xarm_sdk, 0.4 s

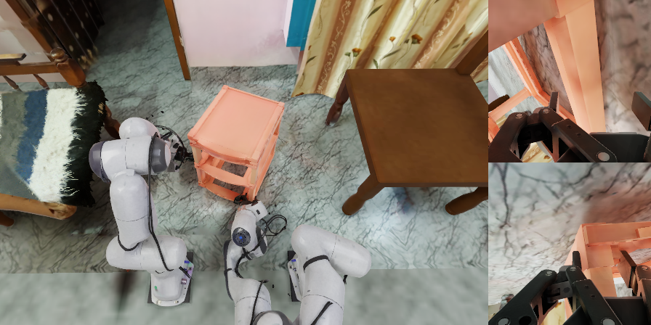R 303 -50 65, 72 -13 -68, 29 95 13, 42. L 509 185 62, 2 -81 -58, 38 54 -75, 78. Camera -168 -24 1232, 49 0 -87, -1 -100 -1
right.set_servo_cartesian([303.1, -49.6, 65.0, 169.4, 46.3, 155.3])
right.set_gripper_position(407)
left.set_servo_cartesian([509.4, 185.0, 61.8, -127.9, 18.6, 167.3])
left.set_gripper_position(749)

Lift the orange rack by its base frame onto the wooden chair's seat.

right.set_servo_cartesian([304.3, -53.2, 71.5, 168.4, 46.9, 154.5])
right.set_gripper_position(27)
left.set_servo_cartesian([506.6, 168.3, 59.9, -127.9, 18.6, 167.3])
left.set_gripper_position(750)
